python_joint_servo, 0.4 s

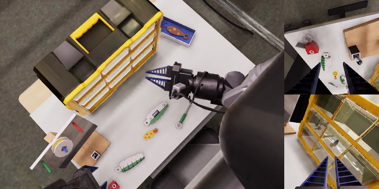R joints -16 -41 78 -79 108 50 23, 329 -98 171, 82 56 -14, 53 -63 57, 18. L joints -15 66 -54 -97 73 42 -14, 205 262 87, -1 -28 -96, 98 -18 4, 55. Camera 178 82 1016, 14 -14 -98, -71 -71 0
right.servo_j([-0.273, -0.721, 1.356, -1.383, 1.892, 0.866, 0.395])
right.gripper.move(0.018)
left.servo_j([-0.270, 1.144, -0.944, -1.699, 1.273, 0.737, -0.247])
left.gripper.move(0.055)

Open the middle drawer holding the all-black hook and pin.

right.servo_j([-0.303, -0.611, 1.372, -1.332, 1.919, 0.864, -0.031])
